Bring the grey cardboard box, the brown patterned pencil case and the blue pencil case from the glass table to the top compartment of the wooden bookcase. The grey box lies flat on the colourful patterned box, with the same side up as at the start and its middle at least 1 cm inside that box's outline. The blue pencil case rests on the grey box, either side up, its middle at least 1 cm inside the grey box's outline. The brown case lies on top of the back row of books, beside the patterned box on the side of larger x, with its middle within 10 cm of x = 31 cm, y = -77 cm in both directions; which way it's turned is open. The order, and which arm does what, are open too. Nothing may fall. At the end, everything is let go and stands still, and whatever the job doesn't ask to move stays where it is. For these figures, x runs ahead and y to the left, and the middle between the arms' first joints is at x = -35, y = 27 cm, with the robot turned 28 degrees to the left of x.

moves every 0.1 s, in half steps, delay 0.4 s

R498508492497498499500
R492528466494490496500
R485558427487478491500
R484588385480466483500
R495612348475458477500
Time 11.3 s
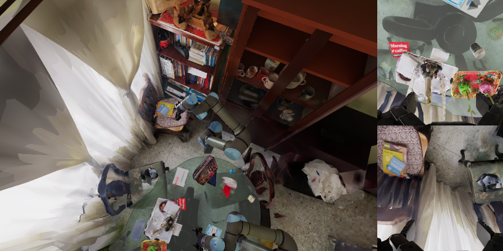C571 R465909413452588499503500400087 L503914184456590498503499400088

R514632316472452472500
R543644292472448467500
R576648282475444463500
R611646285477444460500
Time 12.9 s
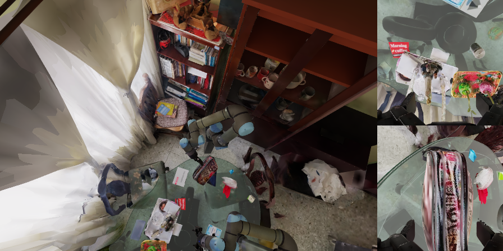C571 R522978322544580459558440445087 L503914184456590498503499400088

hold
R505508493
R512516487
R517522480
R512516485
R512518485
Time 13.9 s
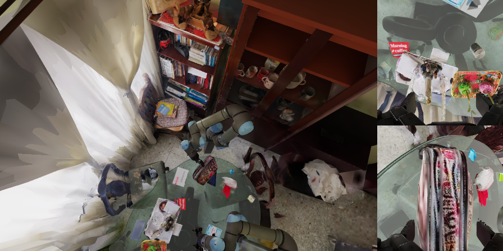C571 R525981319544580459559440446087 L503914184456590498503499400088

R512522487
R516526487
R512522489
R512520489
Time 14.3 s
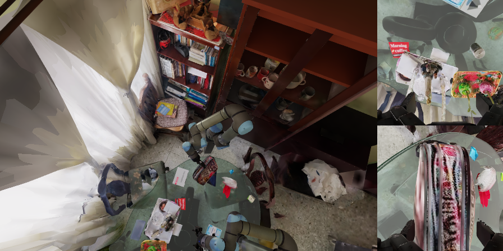C571 R527985317544580459559440446087 L503914184456590498503499400088

R512522487
R515526486
R511520490
R507510496502498499479
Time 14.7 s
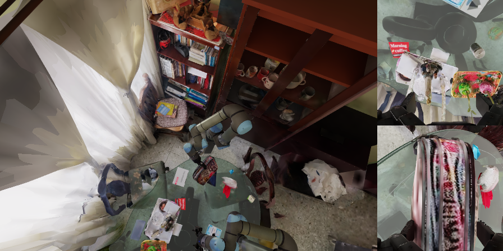C571 R529989315544580459559440446087 L503914184456590498503499400088

R503502501502498499479
R501498502502498499460
R498496501500500500460
R496490504500500500460
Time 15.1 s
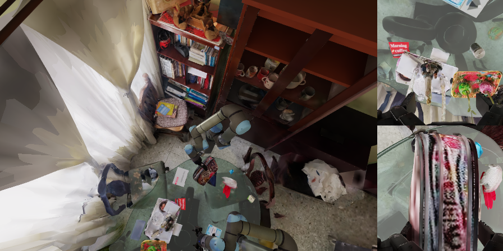C571 R531992313544580459559440446087 L503914184456590498503499400088

R496486509500500500460
R495490512501500502460
R493488513503500501460
R495490503501500502460
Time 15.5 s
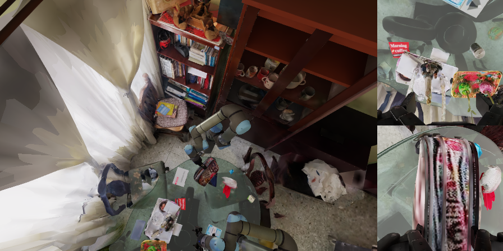C571 R532991313545580459559440446055 L503914184456590498503499400088

R494494501500500500460
R479472504
R464446505
R437420521501492502490
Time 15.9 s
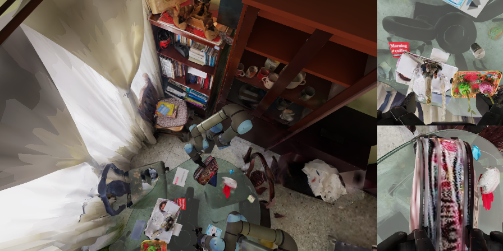C571 R531989314544580460559440446047 L503914184456590498503499400088

R427416537502484504490
R413420558503476505490
R413428567504472507490
R413434576504470507490
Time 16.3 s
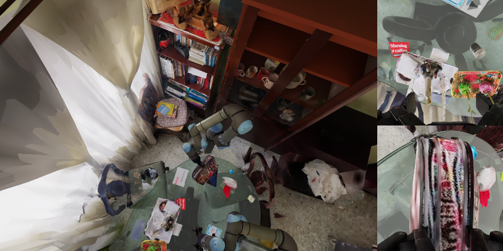C571 R527983315545580460559440446047 L503914184456590498503499400088

R415432577504468507490
R417432580503468505490
R418432582504466504490
R423434586504466503490
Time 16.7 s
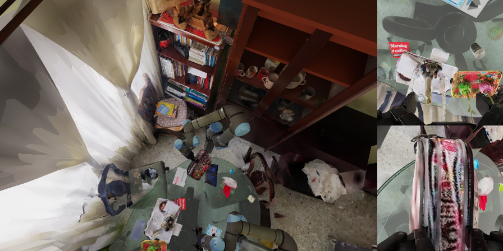C571 R512969325547582468568443455047 L503914184456590498503499400088

R425434587503464501490
R432434591500464500490
R433432593500462500490
R436432595499462498490
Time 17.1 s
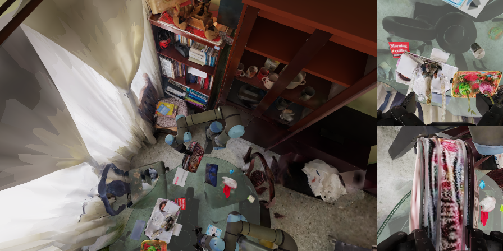C571 R498957340550584480578446468047 L503914184456590498503499400088

R434432596499462498490
R437434597501462497490
R438434599502462499490
R442432599503460496490
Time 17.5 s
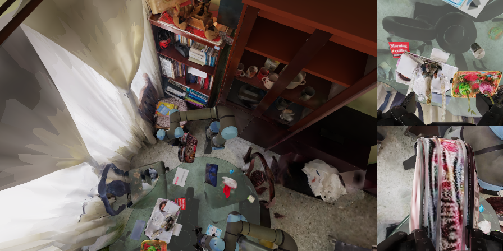C571 R485945356553584492583446487047 L503914184456590498503499400088

R443432601501460497490
R449432602502460495490
R451432606504460494490
R458430607507458492490
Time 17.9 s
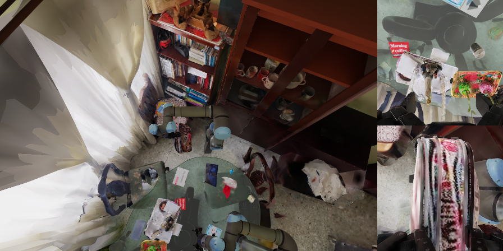C571 R474933374555584506583445507047 L503914184456590498503499400088

R460430608508456494490
R468432608507456492490
R470434609507456492490
R476436607509456491490
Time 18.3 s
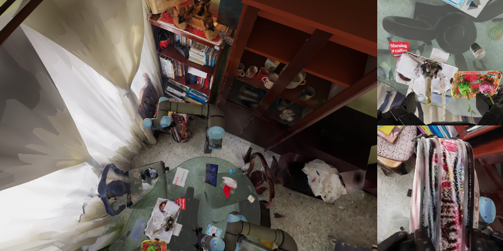C571 R465921392554581521577442527047 L503914184456590498503499400088

R479436605511456490490
R484434605513458491490
R488434605513458491490
R489434607513460491490
